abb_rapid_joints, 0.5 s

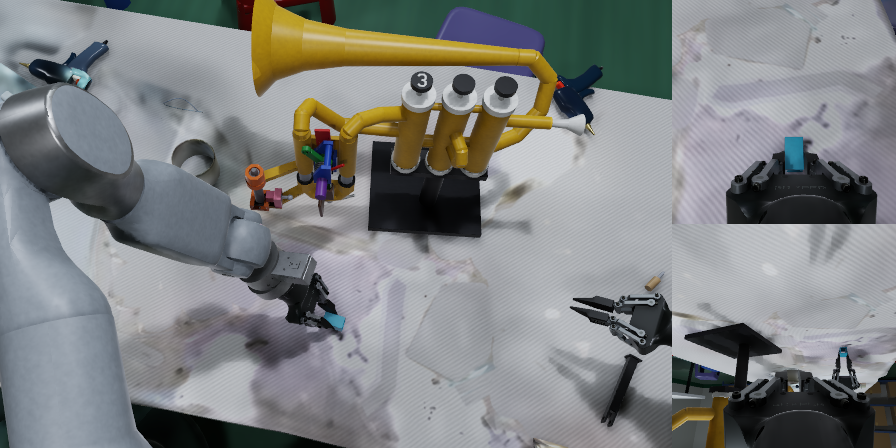R joints 12 16 -87 86 -119 -23 48, 437 -262 157, 25 84 -48, -96 28 -1, 13. L joints 144 61 -45 -98 -67 -12 15, 366 122 21, -5 -50 -87, -100 9 0, 22. Camera 95 58 1046, 41 9 -91, 21 -98 0
T_ROB_R: MoveAbsJ [12.2,15.9,-87.3,85.5,-118.8,-23.0,48.2], vmax, fine, tool0;
T_ROB_R: g_MoveTo 12.9;
T_ROB_L: MoveAbsJ [144.2,60.6,-45.1,-98.1,-66.6,-11.5,15.2], vmax, fine, tool0;
T_ROB_L: g_MoveTo 21.7;

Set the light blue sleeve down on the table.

T_ROB_R: g_MoveTo 13.5;
T_ROB_L: MoveAbsJ [145.0,60.7,-45.1,-97.6,-66.2,-11.8,14.8], vmax, fine, tool0;
T_ROB_L: g_MoveTo 0.0;
